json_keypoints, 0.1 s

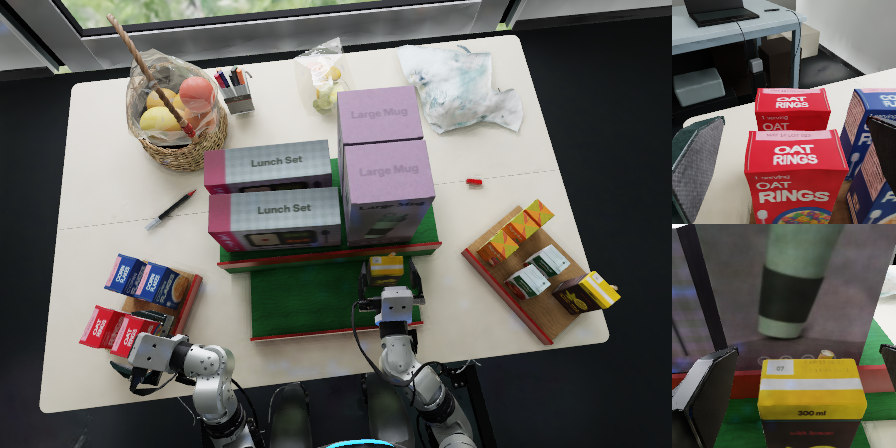R 335 -95 162, 99 -5 -13, -4 -100 1, 81. L 245 374 175, 35 93 -14, 94 -35 -1, 81. Camera 177 5 926, 31 -1 -95, -9 -100 -1
{"right": {"points": [216.1, -89.9, 177.2, 337.2, -45.2, 160.8, 332.7, -145.7, 162.2]}, "left": {"points": [203.3, 262.3, 192.1, 292.4, 355.7, 174.9, 197.5, 391.3, 175.5]}}

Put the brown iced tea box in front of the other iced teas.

{"right": {"points": [216.7, -89.5, 175.3, 337.8, -44.0, 159.2, 333.4, -145.6, 160.3]}, "left": {"points": [203.3, 262.2, 192.1, 292.4, 355.7, 174.8, 197.4, 391.3, 175.5]}}
